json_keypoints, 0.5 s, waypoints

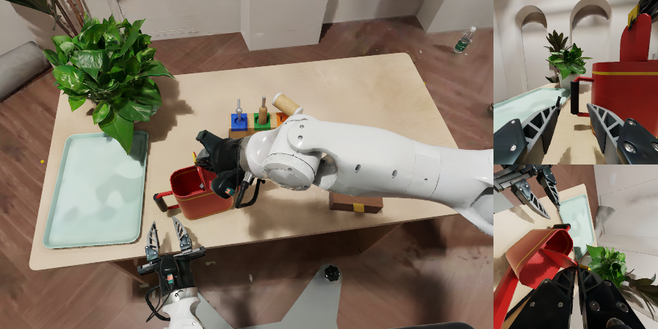R 436 129 229, 35 66 -67, 31 59 74, 0. L 353 233 81, 98 21 0, 21 -98 0, 41. Camera 93 63 817, 48 -4 -88, -8 -100 0
{"right": {"points": [393.3, 50.3, 309.0, 432.4, 123.1, 221.5, 438.7, 134.9, 236.4]}, "left": {"points": [236.0, 208.2, 80.8, 359.7, 203.8, 80.7, 346.9, 263.1, 80.7]}}

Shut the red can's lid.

{"right": {"points": [381.4, 94.3, 276.6, 419.3, 167.4, 188.7, 425.6, 179.2, 203.6]}, "left": {"points": [235.9, 208.2, 80.6, 359.6, 203.6, 80.6, 346.8, 263.2, 80.6]}}
